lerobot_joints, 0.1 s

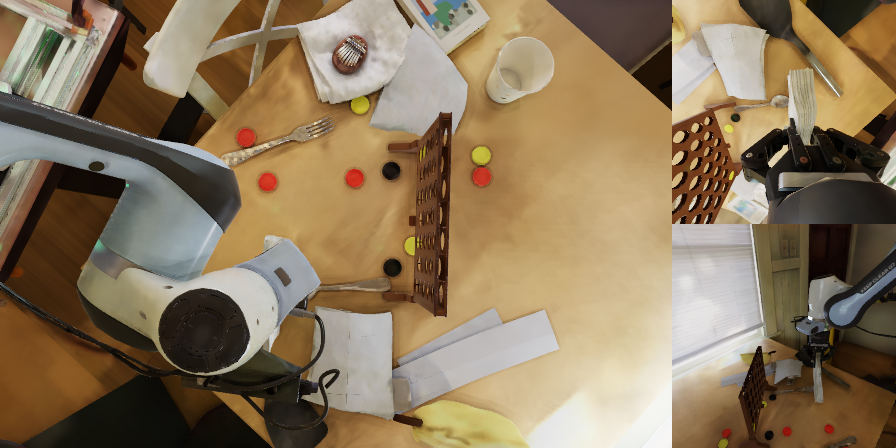R joints -1 13 -1 -124 1 138 -109, 561 -18 158, 1 2 -100, -95 -30 -1, 21. Camera 626 81 921, -2 4 -100, 91 42 0
{"j1.pos": -1.4, "j2.pos": 13.1, "j3.pos": -0.8, "j4.pos": -124.3, "j5.pos": 0.9, "j6.pos": 137.8, "j7.pos": -109.4, "grip.pos": 24}

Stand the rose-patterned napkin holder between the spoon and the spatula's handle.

{"j1.pos": -4.0, "j2.pos": 12.6, "j3.pos": -0.4, "j4.pos": -122.6, "j5.pos": -0.5, "j6.pos": 135.1, "j7.pos": -124.6, "grip.pos": 0}
